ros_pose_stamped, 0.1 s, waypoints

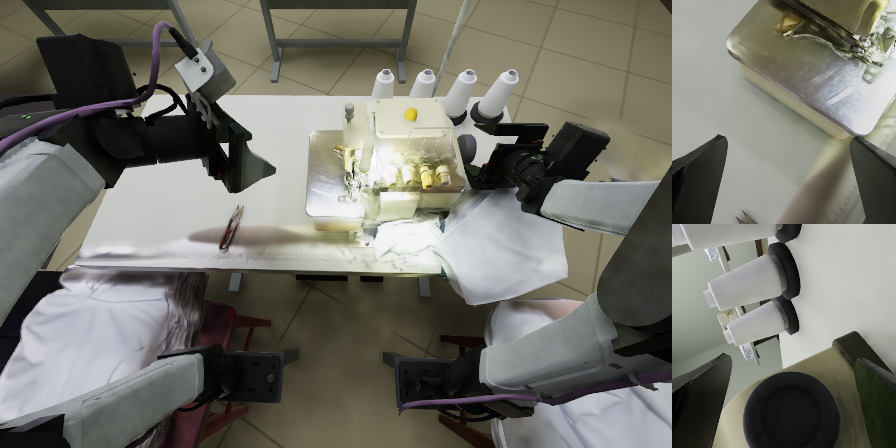R 473 -294 88, 88 12 -46, -47 3 -88, 87. L 352 146 212, 52 -74 -43, -81 -59 3, 86. Camera 68 -3 554, 41 3 -91, 3 -100 -2
right_pose: {position: {x: 0.4729, y: -0.2935, z: 0.0883}, orientation: {x: -0.616, y: 0.593, z: -0.323, w: 0.405}}
right_gripper: {position: 0.0866}
left_pose: {position: {x: 0.3523, y: 0.1457, z: 0.2116}, orientation: {x: 0.756, y: -0.376, z: 0.472, w: 0.252}}
left_gripper: {position: 0.0865}

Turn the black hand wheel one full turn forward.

right_pose: {position: {x: 0.4641, y: -0.2917, z: 0.0979}, orientation: {x: -0.623, y: 0.569, z: -0.341, w: 0.416}}
left_pose: {position: {x: 0.3526, y: 0.1457, z: 0.2107}, orientation: {x: 0.752, y: -0.379, z: 0.474, w: 0.257}}
left_gripper: {position: 0.0867}
